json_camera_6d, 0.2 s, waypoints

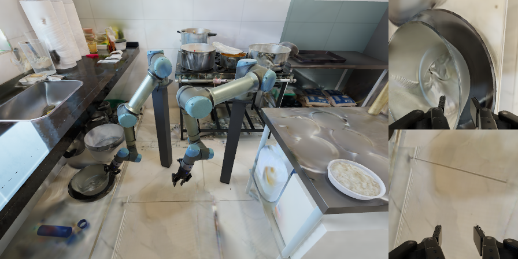R -109 370 1253, -34 81 48, 88 9 47, 48. L -728 381 1580, -59 67 46, 81 44 39, 38. Camera 1421, 2 -80 -60
{"right": {"position": [-0.109, 0.370, 1.253], "rotation": [-0.335, -0.578, 0.744, 0.878, 0.094, 0.469], "gripper": 0.048}, "left": {"position": [-0.728, 0.381, 1.580], "rotation": [-0.064, -0.601, 0.797, 0.808, 0.437, 0.394], "gripper": 0.038}}

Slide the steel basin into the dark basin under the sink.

{"right": {"position": [-0.109, 0.370, 1.253], "rotation": [-0.335, -0.579, 0.743, 0.878, 0.094, 0.469], "gripper": 0.048}, "left": {"position": [-0.718, 0.373, 1.576], "rotation": [-0.064, -0.600, 0.798, 0.782, 0.467, 0.414], "gripper": 0.078}}
